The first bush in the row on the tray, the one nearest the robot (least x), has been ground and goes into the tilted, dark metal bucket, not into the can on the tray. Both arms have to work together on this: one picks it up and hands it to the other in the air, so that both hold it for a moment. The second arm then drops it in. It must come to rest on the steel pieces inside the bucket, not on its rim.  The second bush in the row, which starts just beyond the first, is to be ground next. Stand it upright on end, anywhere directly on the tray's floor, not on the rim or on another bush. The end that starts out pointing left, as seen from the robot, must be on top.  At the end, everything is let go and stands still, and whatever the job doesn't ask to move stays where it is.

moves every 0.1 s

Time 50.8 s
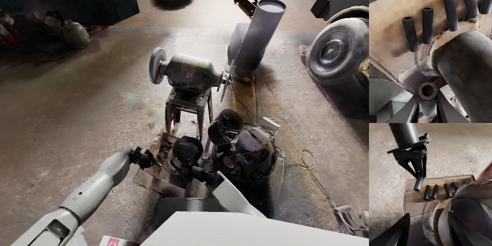C562 R494707297422549540546500589047e593646190 L459732308548587508558461571020e404631214 E500562

L544450495511489489490e511507448
L543452498511488489490e517509451
L545454495510489488490e520509454
L538464495508492490490
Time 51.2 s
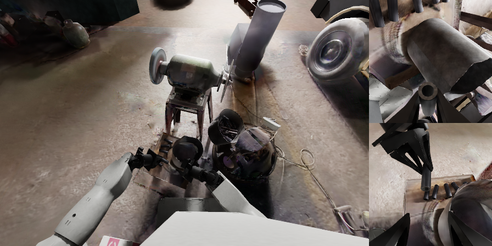C562 R494707297422549540546500589047e593646190 L468717309554580526543448573020e407632200 E500562

L529477493505496493490
L518489495502499496490e513507486
L509491502502500497490e510506493
L507492505502501497490
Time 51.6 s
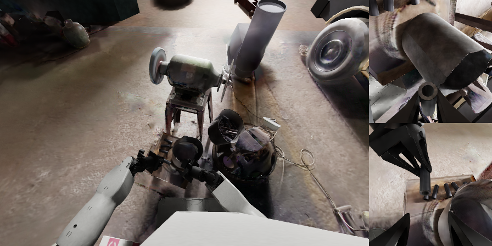C562 R494707297422549540546500589047e593646190 L472713307554578531538445574020e412634193 E500562

L511493501501502497490
L509494500501502497490
L508493502502501497490
L506495502
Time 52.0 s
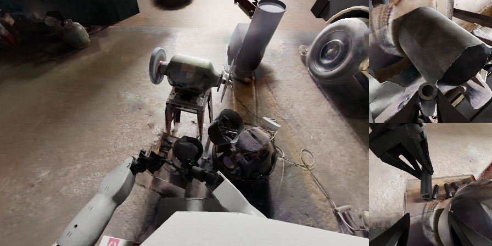C562 R494707297422549540546500589047e593646190 L475712306556577531538443573020e412634193 E500562

L503498500
hold
hold
hold
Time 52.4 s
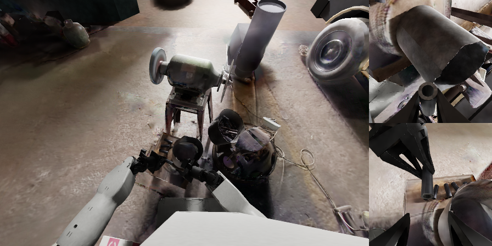C562 R494707297422549540546500589047e593646190 L475712306557576531537443573020e412634193 E500562

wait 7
L500502500
L500502500
hold
L500502500
hold
L500502500
L500502500
R494505502 L500502500
R487508505 L500502500
R480511509500499499500 L500502500
R476512511 L500502500
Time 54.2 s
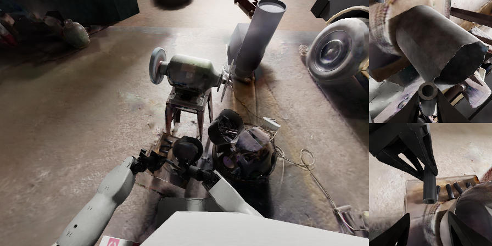C562 R489710298422550539545501589047e589647192 L475711307557576531537442573020e412634193 E500562

R478508513 L500502500
R481506511 L500502500
R485504509 L500502499
R487505508 L500502499
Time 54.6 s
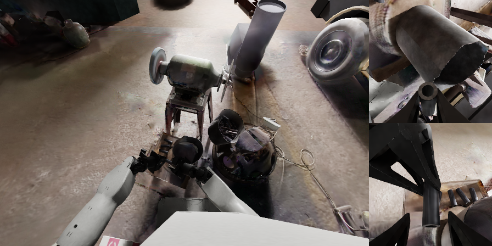C562 R482712302422550538544501590047e583648197 L475711307557576531537442573020e412634193 E500562

R493503506500500500460
R497502503500500500460
R500502501500500500468
R501502500500501500480
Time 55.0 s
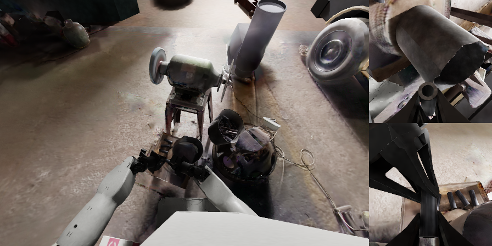C562 R481712303422550539545501589021e582649198 L475711307557576531537443573020e412634193 E500562

R501502500500500500480
R500502500500500499480
R500502501
hold
hold
hold
hold
hold
L500502500
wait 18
L500502500500500500516
L500502500500500500516
L500502500500500500514
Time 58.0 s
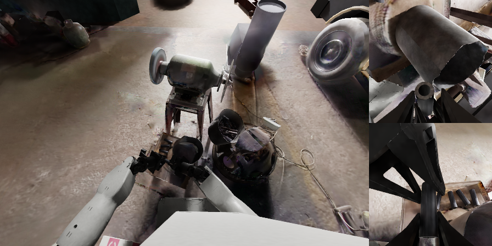C562 R480713303423551538545500590021e582649198 L475711307557576531537442573033e412634193 E500562

R501501501 L500502500
R501501501 L500502500
L500502500
L500502500
R509497497 L490501504
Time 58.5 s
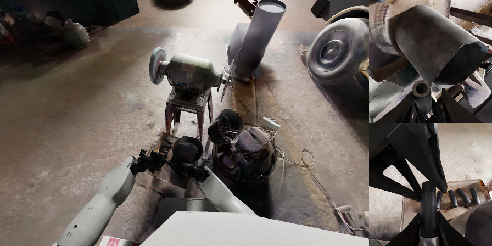C562 R481713302423551538545500590021e583648197 L475711307558576531537442573034e412634193 E500562

R517495492 L480499509
R533491489500502500490 L475510511497501502500e506507509
R545492484499503500490 L471523510494502505500e511511514
R554487492499508499490 L478533507493502505500
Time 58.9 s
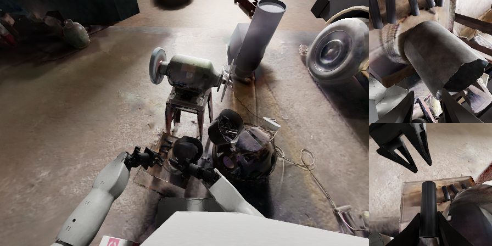C562 R494707300424550542548500588021e591646191 L466715311555579527540447574034e413635197 E500562

R558483501499512499490 L490535502492504504500
R558478509499514499490 L486536503492503505500
R555477509499515500490 L482534507493503505500e511510524
R555478509500515500490 L483534507493503505500e512510525
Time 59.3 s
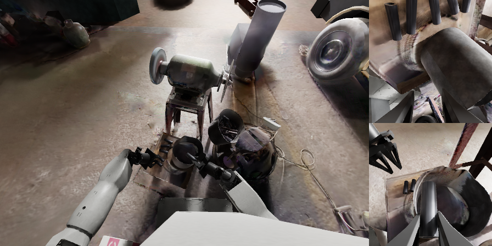C562 R517698305434551556565500576021e599642180 L461728311552584515547457577034e416638205 E500562

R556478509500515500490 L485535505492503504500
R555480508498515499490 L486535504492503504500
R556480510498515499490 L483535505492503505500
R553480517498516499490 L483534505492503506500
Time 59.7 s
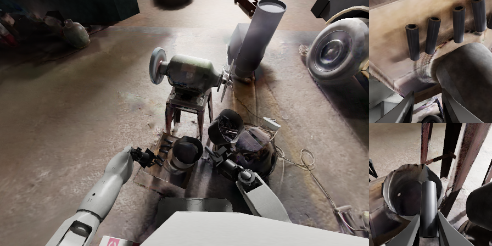C562 R541689310449552568580501560021e602638173 L456741312547588503553469579034e420640216 E500562

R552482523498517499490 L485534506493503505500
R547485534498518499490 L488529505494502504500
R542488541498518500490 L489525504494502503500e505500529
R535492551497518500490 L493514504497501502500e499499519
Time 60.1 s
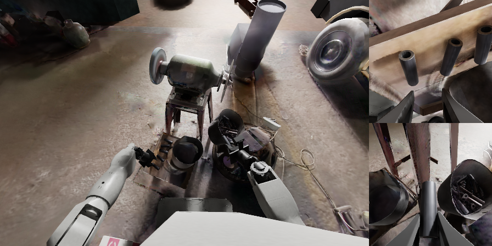C562 R559684320466556575591501541021e598639173 L453751312542590494558478579034e424641226 E500562

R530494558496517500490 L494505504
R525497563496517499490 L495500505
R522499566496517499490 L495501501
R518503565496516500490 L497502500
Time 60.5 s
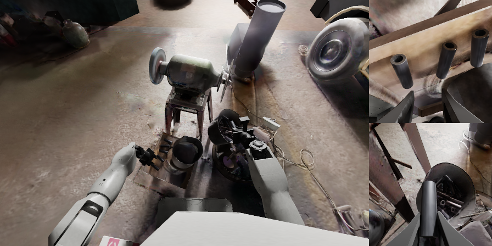C562 R571684345487562577599501516021e586647194 L453751314542590494558478578034e424641229 E500562

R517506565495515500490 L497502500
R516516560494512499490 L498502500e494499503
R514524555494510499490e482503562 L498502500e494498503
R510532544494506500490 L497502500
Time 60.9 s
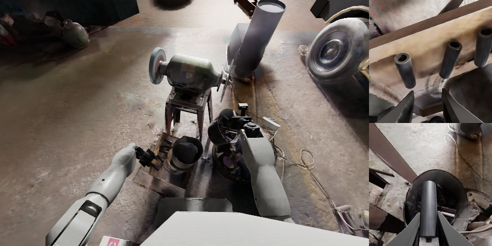C562 R577691365499568573600500501021e577650216 L453752313542590493558479579034e422640229 E500562

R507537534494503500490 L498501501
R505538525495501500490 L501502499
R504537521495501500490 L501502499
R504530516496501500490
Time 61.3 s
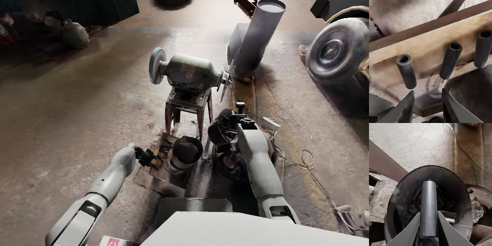C562 R581706373502574567600500498021e577648229 L452752313542591493558479579034e422640228 E500562

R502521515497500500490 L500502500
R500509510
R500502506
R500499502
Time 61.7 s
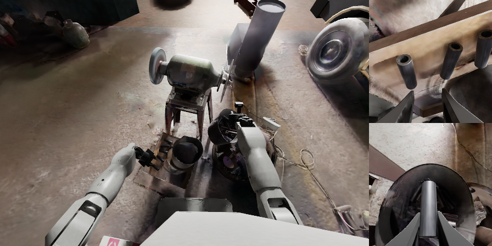C562 R581710376502575566600500498021e576647234 L452752313542591493558479579034e422640228 E500562

hold
hold
hold
hold
hold
hold
R500502500
hold
R500502500
R500502500
hold
R500502500
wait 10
R500509503 L496502494500500500505
R501517506498500500490 L491502488500500500505
R501524510 L488509485498500501506
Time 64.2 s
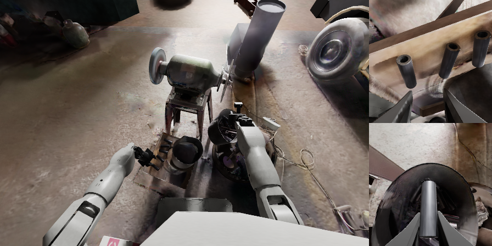C562 R581712377501576565600500498021e576647236 L452751313542591494558478579038e421640228 E500562

R501528513497500500490 L487517482495500503500
R501530513497500500490 L493522489493500504500
R500530514497500500490 L499522496493500504500
R500530514497500500490 L506518504495500503500
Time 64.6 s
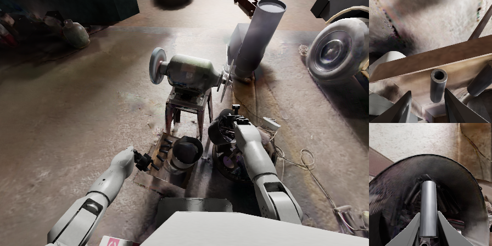C562 R583726381501579561600500497021e576644247 L446759307537592486558489581040e424640231 E500562

R499528515 L507514507497500502500
R500521513498500500490 L503513504497500502500
R500516510 L501514500496500503500
R499508507500500500525 L501509500497501502460
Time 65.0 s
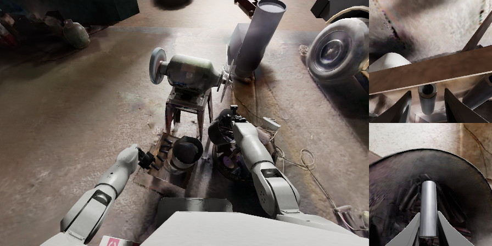C562 R583734385501581559600500497022e575640257 L448763309534593483558494581033e429641237 E500562

R499503503500500500525 L500505499499501500460
R499502500500500500522 L501503499500500500475
R499503498500500500505 L499503498499500500481
R499503498 L499503498499500500481
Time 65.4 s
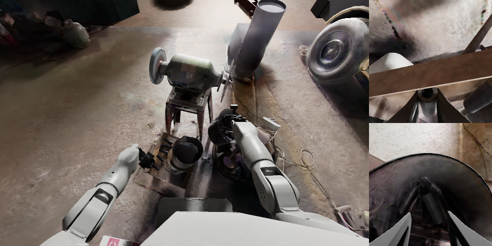C562 R583734386501581559600500497044e575639258 L448764309534592482558494581020e430641238 E500562

R499504498 L499503498499500500481
R499503498 L500502498
R499502499 L500502499
R500503499 L500502499
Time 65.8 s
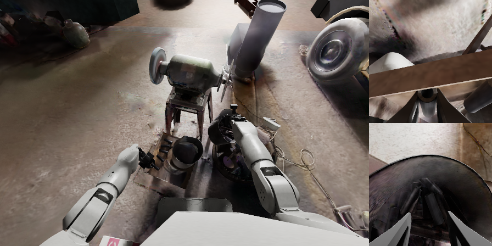C562 R583733386501580559600500497045e575639258 L448764309534592482558495581020e430641238 E500562

R500503499 L500502499
R501502500 L500502499
L500502499
L500502500
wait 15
R499502500
hold
hold
hold
R499492495 L500494500504501500490
R499483491502500500500 L500487500508502500490
R497470483504499500500 L503475501515503501490
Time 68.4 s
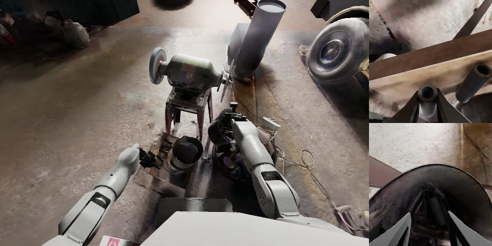C562 R580726386500578562600501499045e575641252 L450760310534593488560488579020e426641233 E500562

R497466475503499500500 L495471498518503504490
R500461471504500499500 L497476496520505509490
R500458473505501499500 L500484494519507513490
R498455474505500500500 L504491494518507515490
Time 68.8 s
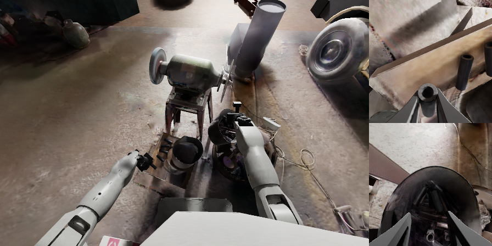C562 R579709377500574567600500499045e576647234 L446753309518598512567479571020e415638217 E500562

R496456475504500500500 L513492496518507513490
R498456472505500500500 L512492498518506514490
R498457470505500500500 L509492498518506514490
R497463460505499500500 L508492499518506514490
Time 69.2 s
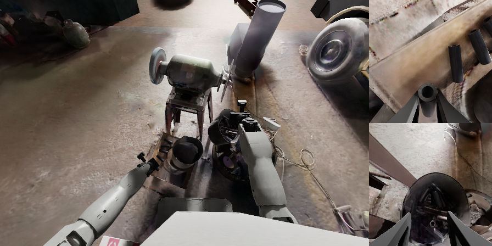C562 R577690367500569573600501500045e576649219 L451751307500593535578477559020e414637208 E500562

R498467453506499500500 L506492499518506515490
R500478441506498500500 L507492499518506515490
R501486435505498500500 L509492499518506514490
R501492435505498500500e516491429 L509492500518506514490
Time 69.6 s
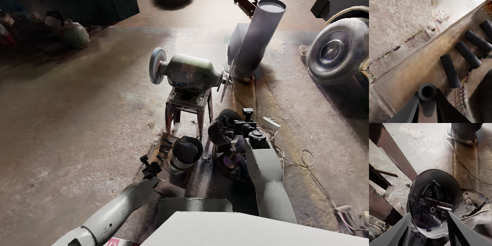C562 R577680348499563578600500501045e578649198 L451747308485579560587482546020e414637204 E500562

R501493436505498500500e516487431 L509492499518506515490
R500495447504497500500e514487443 L508494498518505515490e516509490
R500497458502498500500e510489456 L507496498518505515490e519510491
R500502477 L508497496517504514490
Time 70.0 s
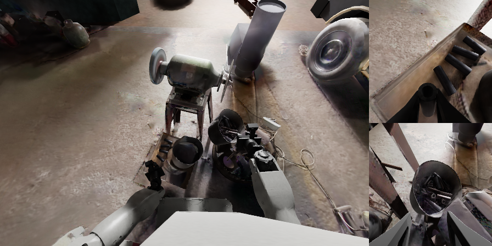C562 R577678330497559580600500504045e582644179 L453744308475556579593492535020e420639201 E500562

R500502494 L507497496516505514490
R500499503 L506504498513504510490
R501500502 L504511501510503508490
L502515504505501504490e527512502
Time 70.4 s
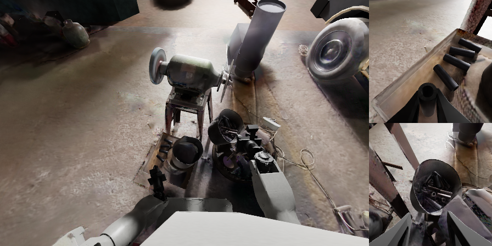C562 R577678330497559580600500504045e582644178 L454747305473539588596501529020e427642201 E500562

L502515506e526511501
L503511502
L505505499
L503499502
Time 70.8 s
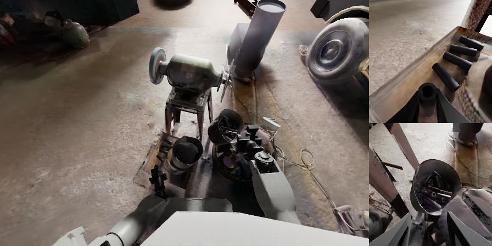C562 R577678330496559580600500504045e583644178 L455750306472539588596501530020e433644201 E500562

L502499502
L502499502
L501499502
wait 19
L500504500
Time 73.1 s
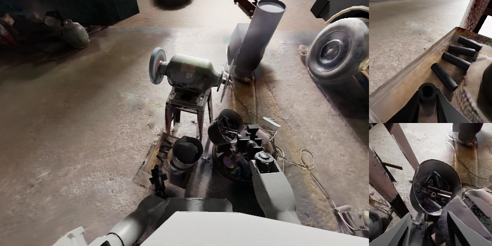C562 R577677330496559580600500504045e583644178 L456750306473538588596500529020e433644201 E500562

L500506500500499499490
R500502500 L500508499
R499502500 L497509498
L499509499
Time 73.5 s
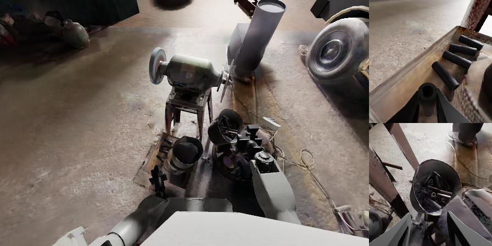C562 R577677330496559580600500504045e583644178 L455751305473538588596499529020e434645201 E500562

L500508500e512505499
L499509500e512505499
L500510498
L501512495
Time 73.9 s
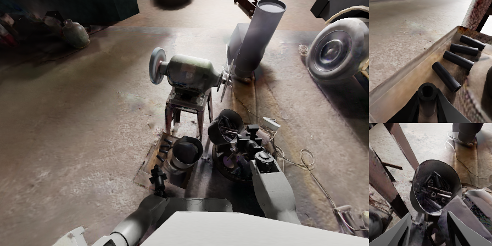C562 R577677330496559580600500504045e583644178 L455752307473538588595499530020e437646201 E500562

L500510497
L499509499
L500500500500500500490
hold
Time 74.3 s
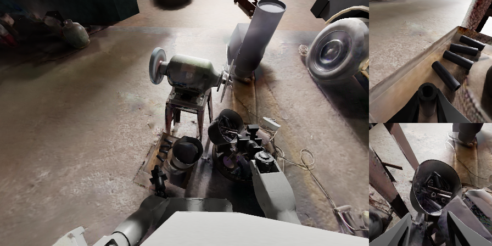C562 R577677330496559580600500504045e583644178 L455753306472536589595499530020e438646202 E500562

L500502499
L500503500
L499503499
L499504498
L499504498500500500526
L499503499500500500526
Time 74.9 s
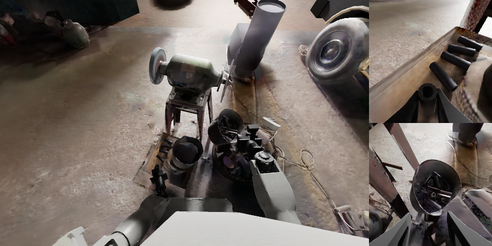C562 R577677330496559580600500504045e583644178 L456752307473536589595498530031e438646202 E500562

L499503499500499500523
L499503499500500500505
L499503499
L498503499
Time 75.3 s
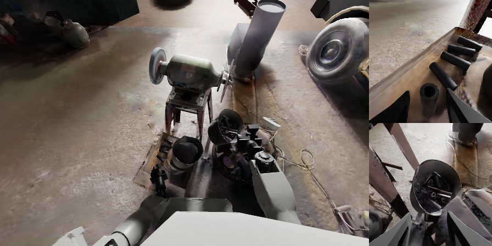C562 R577677330496559580600500504045e583644178 L456752307473536589595498530044e438646201 E500562

L499502500
L502497494
L504492488
L507484483
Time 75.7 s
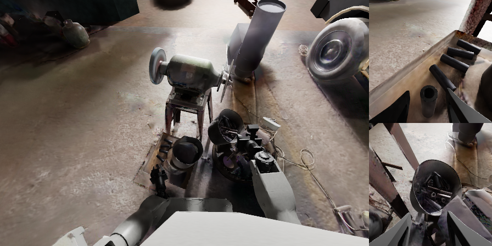C562 R577677330496559580600500504045e583644178 L457749306472535589595497531044e436645199 E500562

L508483476
L508475475e488491464
L508469477e489489460
L507467476
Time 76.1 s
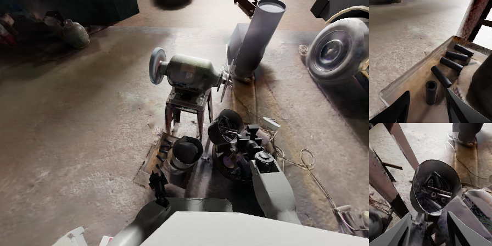C562 R577677330496559580600500504045e583644178 L458739297472535589595498531044e431641187 E500562

L510471475
L505478482
L504483489e504494474
L503492494e510498481
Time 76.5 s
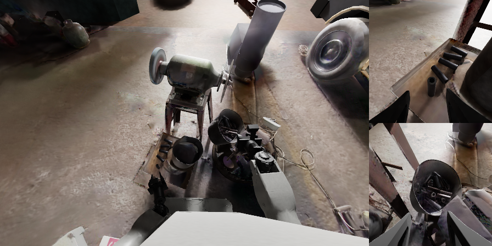C562 R577677330496559580600500504045e583644178 L458731291473535589596499530044e427637178 E500562

L503497497
L510503494
L504500501
L500499502
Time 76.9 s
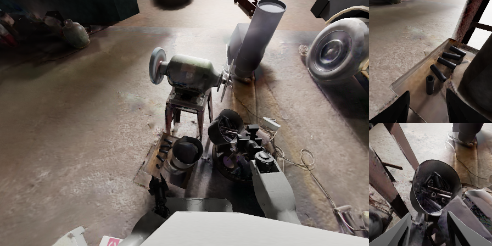C562 R577677330496559580600500504045e583644178 L461730290473536589596498530044e429637176 E500562

hold
hold
hold
hold
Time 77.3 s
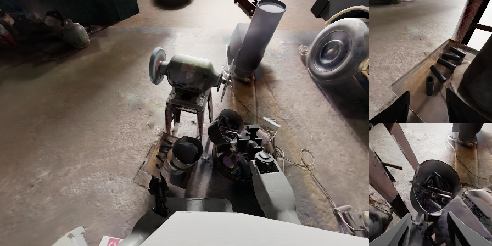C562 R577677330496559580600500504045e583644178 L461730290473536589595498530044e429637176 E500562

hold
hold
hold
hold
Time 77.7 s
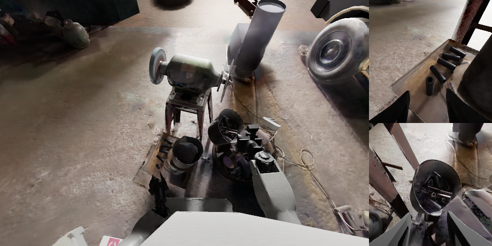C562 R577677330496559580600500504045e583644178 L461730290473536589595498530044e429637176 E500562

hold
hold
hold
hold
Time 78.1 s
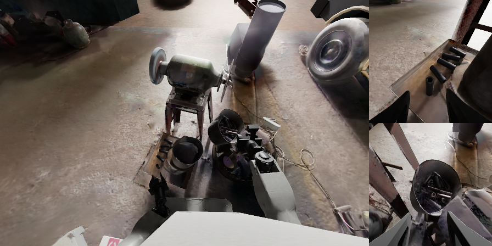C562 R577677330496559580600500504045e583644178 L461730290473536589595498530044e429637176 E500562

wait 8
L500502500
hold
hold
L499502500
hold
hold
hold
R501502500
done
